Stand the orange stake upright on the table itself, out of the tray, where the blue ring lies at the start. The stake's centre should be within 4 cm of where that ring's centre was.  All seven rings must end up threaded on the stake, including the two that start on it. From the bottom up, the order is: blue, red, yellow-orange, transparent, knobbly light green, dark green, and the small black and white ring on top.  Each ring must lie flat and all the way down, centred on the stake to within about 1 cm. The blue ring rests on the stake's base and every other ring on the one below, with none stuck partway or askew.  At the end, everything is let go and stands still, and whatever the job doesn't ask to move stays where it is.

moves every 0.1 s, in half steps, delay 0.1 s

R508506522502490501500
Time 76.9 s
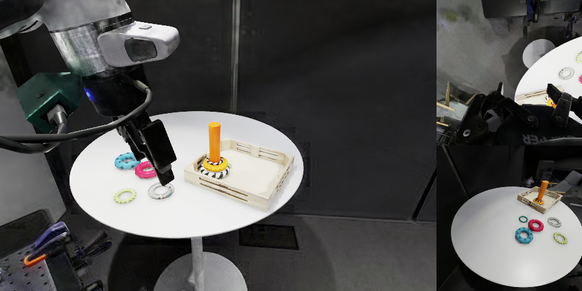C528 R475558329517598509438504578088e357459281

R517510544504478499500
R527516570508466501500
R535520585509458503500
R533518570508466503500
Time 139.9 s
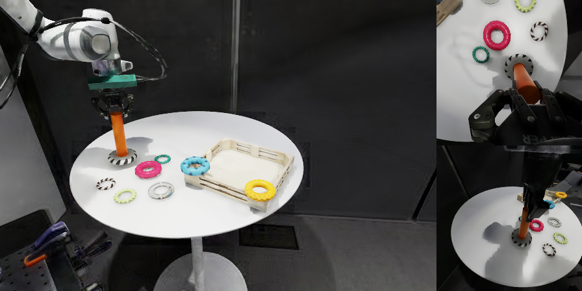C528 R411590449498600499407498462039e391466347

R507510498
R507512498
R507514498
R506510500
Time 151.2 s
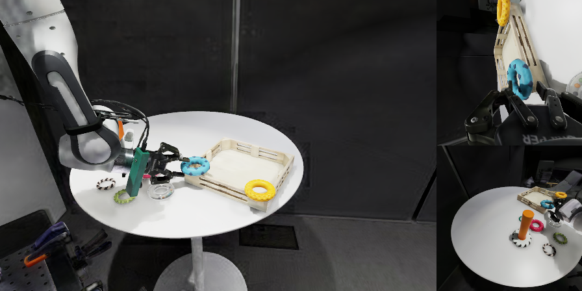C528 R475612415587537533466593486053e398477358

hold
hold
hold
R499496497
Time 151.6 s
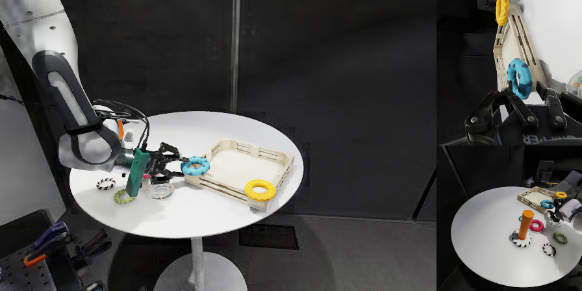C528 R475612415586538534465593486053e398477358

R497496497
R497496497
R495496496
R495496496
R495496496
R495496496
R495496496
R495496496
R495496496
R495496496
R494494498
R496496499
R497496501
hold
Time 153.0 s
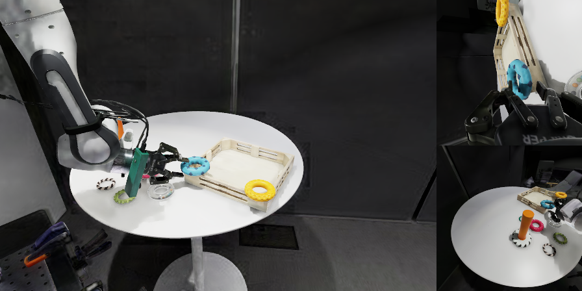C528 R474612415586538534465593486053e398476358

hold
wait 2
R497500501500500500460
R497500501500500500460
R500500500500500500460
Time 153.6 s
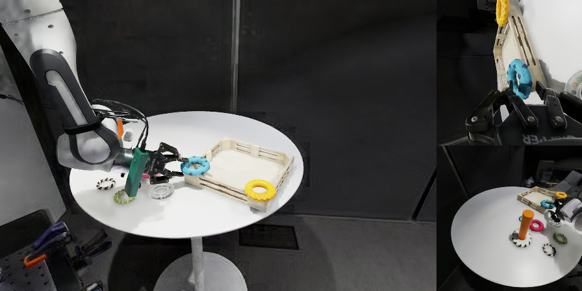C528 R474612415586538534465593487050e398476358

R500500500500500500460
R500500500500500500470
R500500500500500500473
R500500500500500500473
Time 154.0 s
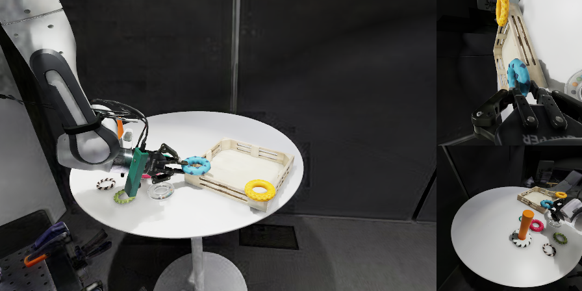C528 R474612415586538534465593486028e398476358

R500500500500500500473
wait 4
R500472500
R500444500
R481420506498498499490
R465404511498496499490
R442410514496494499490
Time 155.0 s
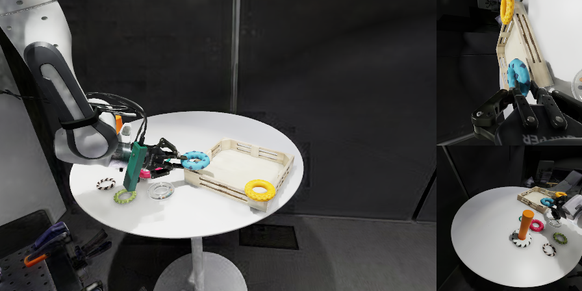C528 R473606416586537535465593487028e397472354

R427422518496494499490
R418438519496492499490
R417446521496492499490
R422450520496492499490
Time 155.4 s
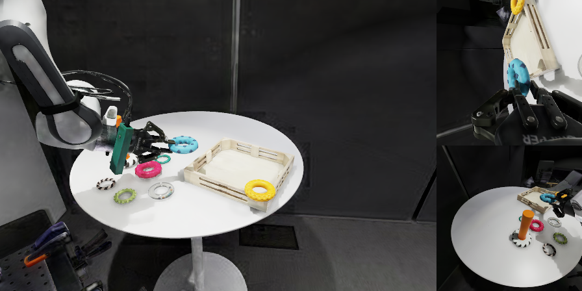C528 R462595421584537540465593486028e393465345

R425450521496494499490
R425448521496494499490
R425448523494494498490
R425448523494494498490
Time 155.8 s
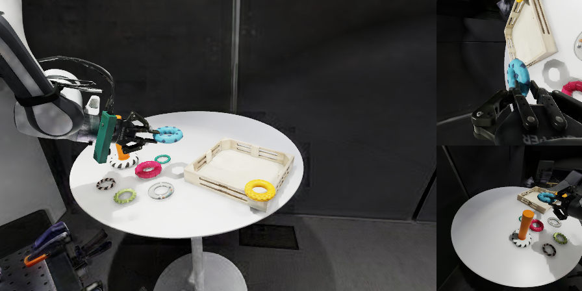C528 R450588426581538545466593484028e389461339

R425448523496494499490
R423448523496492499490
R425450523496492499490
R425450523496492499490
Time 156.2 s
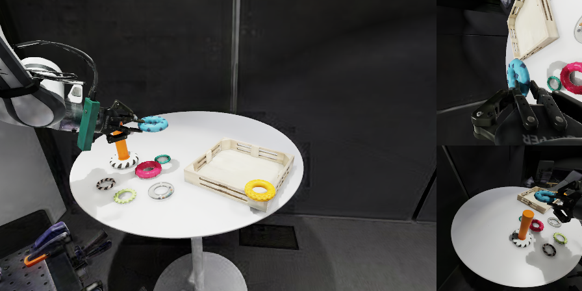C528 R439582430579537548467593482028e386459334

R425450523496494499490
R425452523496494499490
R424452525496494499490
R423452527496492499490
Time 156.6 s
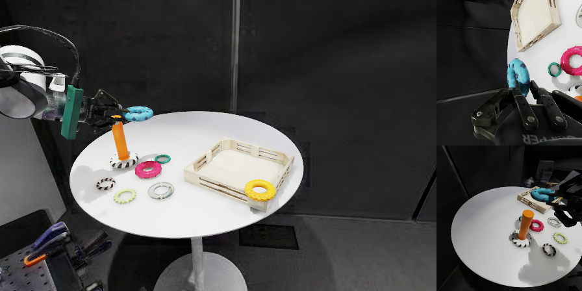C528 R427575434576537553468593480028e383457328

R425452530496492499490
R426456532496492499490
R430462533496494499490
R439470532496494499490
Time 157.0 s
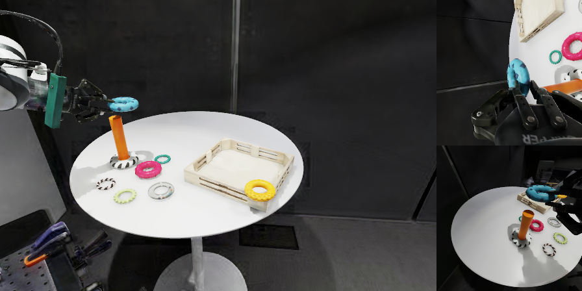C528 R413567439573537558470593478028e380455323

R449476527
R465484522496498499490
R478500516
R487514513
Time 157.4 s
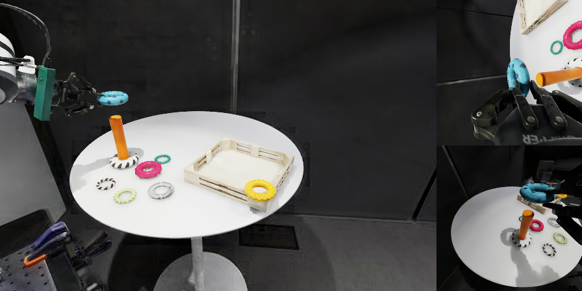C528 R406564442570537561471593477028e379455322

R492522510
R494526511
R494530511
R496530513
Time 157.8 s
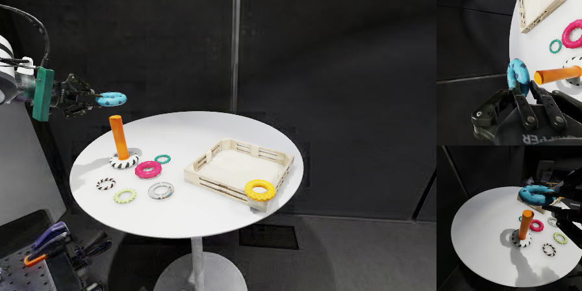C528 R404565442570537561471593476028e379455323

R495528515
R495524515
R497518516
R499512516
